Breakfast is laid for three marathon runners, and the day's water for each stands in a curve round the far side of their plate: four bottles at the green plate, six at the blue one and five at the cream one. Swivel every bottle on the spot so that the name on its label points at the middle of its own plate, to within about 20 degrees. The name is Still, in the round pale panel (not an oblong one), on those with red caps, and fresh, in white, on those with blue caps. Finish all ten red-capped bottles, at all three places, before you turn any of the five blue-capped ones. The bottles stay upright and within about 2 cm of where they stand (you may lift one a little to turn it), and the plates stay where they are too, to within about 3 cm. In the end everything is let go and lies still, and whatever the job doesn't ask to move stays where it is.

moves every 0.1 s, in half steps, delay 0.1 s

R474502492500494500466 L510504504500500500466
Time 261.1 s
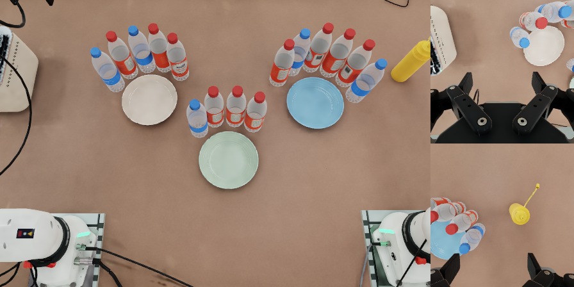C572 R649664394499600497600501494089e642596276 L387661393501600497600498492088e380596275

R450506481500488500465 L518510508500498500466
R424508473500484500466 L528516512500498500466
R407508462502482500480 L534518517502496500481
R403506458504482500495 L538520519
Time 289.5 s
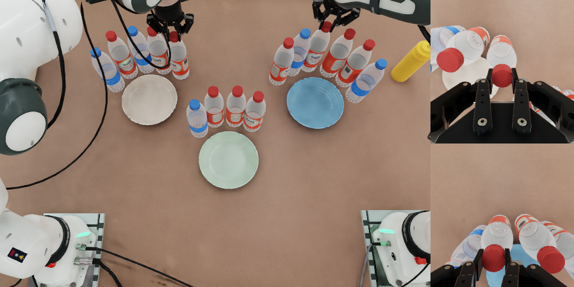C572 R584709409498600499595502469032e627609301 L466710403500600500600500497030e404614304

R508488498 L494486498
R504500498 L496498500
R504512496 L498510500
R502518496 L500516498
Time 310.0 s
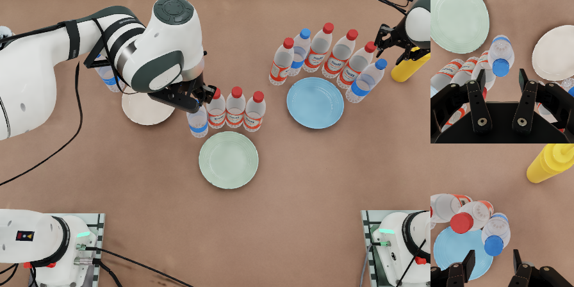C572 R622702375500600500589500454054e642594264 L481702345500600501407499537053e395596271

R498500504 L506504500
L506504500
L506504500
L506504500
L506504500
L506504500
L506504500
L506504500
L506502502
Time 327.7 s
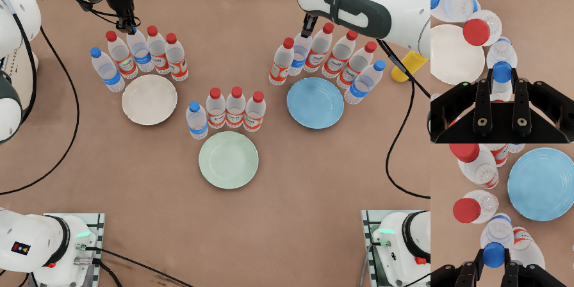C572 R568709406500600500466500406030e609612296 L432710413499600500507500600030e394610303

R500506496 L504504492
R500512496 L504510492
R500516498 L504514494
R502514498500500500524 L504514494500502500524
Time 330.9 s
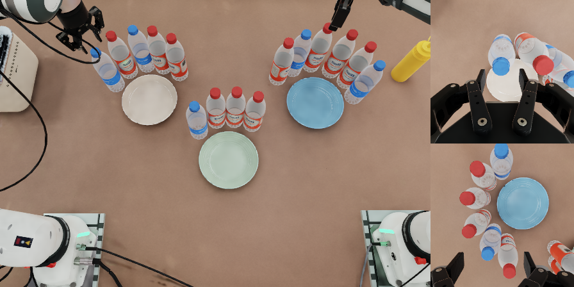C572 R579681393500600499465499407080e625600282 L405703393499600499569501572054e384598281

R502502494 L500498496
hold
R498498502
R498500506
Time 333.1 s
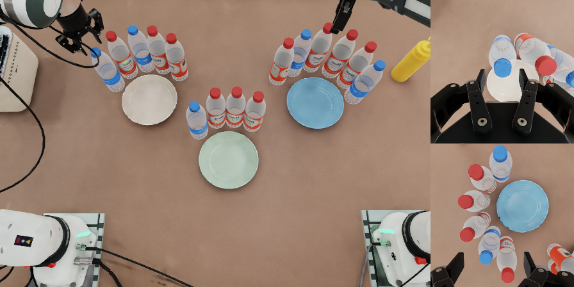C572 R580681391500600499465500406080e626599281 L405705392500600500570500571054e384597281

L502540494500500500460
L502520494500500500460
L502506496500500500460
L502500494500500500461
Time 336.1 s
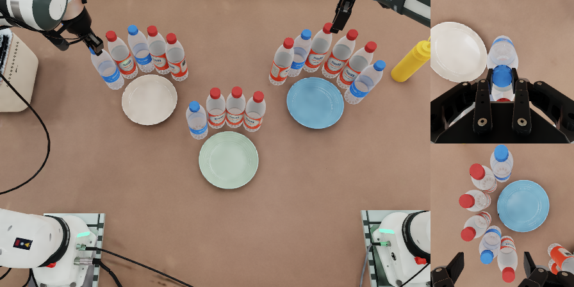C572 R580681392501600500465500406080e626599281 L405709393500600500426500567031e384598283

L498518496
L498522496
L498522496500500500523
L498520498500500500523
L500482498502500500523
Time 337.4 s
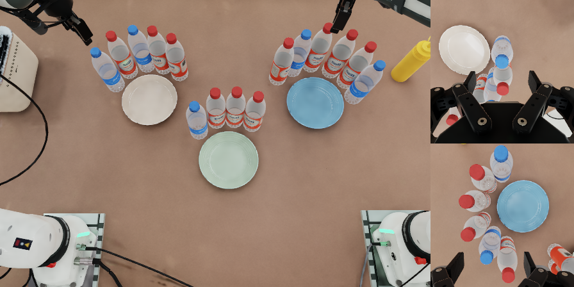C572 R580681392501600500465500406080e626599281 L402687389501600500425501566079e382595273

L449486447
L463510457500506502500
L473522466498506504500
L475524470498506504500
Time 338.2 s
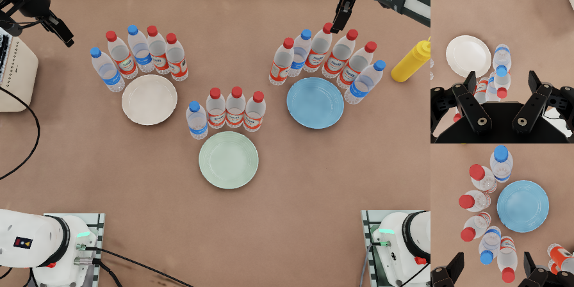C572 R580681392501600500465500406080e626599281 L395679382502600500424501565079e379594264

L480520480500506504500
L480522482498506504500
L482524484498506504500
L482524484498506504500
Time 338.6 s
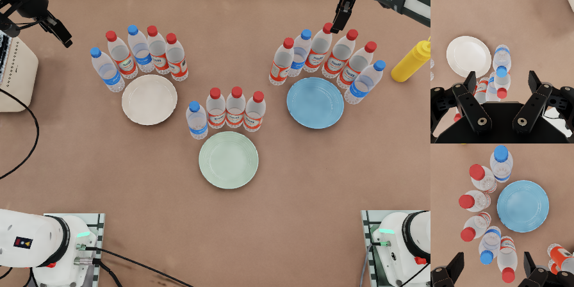C572 R580681392501600500465500406080e626599281 L395679381502600500424501565079e379593263

L484520486500506504500
L488514492
L494504498
hold
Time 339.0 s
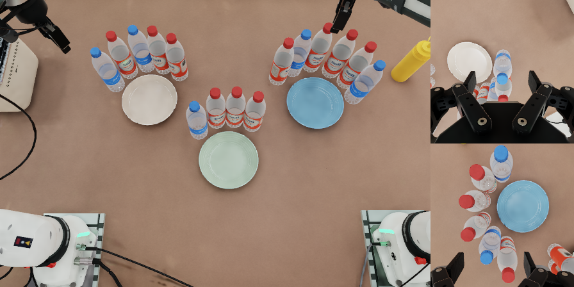C572 R580681392501600500465500406080e626599281 L392682379501600499426502567079e379593262

L502498504
L500498506
L500500504
L498502504
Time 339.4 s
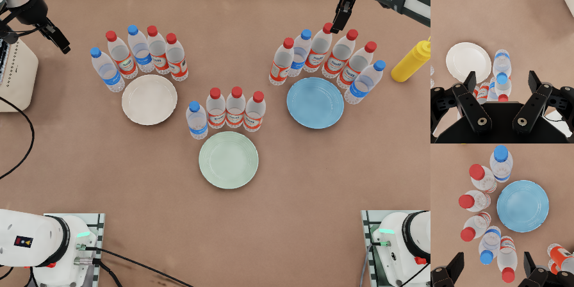C572 R580681392501600499465500406080e626599281 L392681379500600500426500568079e379593261

hold
hold
hold
hold
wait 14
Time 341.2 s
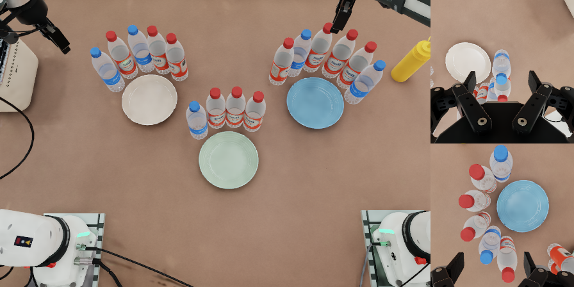C572 R580681392500600499465500406080e626599281 L392682379500600500426500567079e379593261

hold
hold
hold
hold
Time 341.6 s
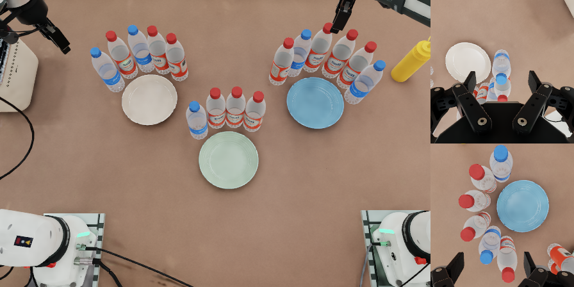C572 R580681392500600499465500406080e626599281 L392682379500600500426500567079e379593261

done
